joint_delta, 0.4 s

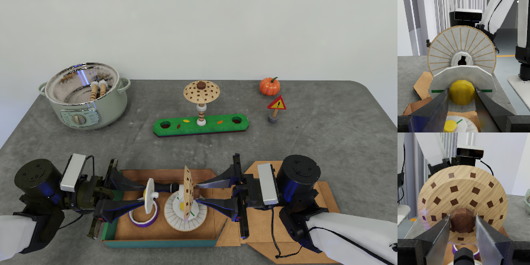R joints 19 94 35 59 -72 -7, 274 -40 183, 0 100 -1, 100 0 8, 26. L joints -10 96 32 65 81 3, 274 80 172, -1 -100 0, -100 1 -2, 26. Camera 73 -34 605, 65 0 -76, 0 -100 0

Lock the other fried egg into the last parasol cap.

R505472494447516103474 L426458537348419563474
